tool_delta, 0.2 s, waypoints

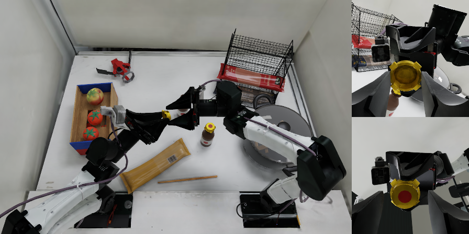R -11 659 381, -99 11 6, 7 89 -45, 54. L -40 651 364, 70 -35 62, 46 -44 -77, 38. Camera 951, 1 87 49, 100 -1 0

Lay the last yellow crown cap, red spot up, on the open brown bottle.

R498497500500500499501 L500500500500500500495
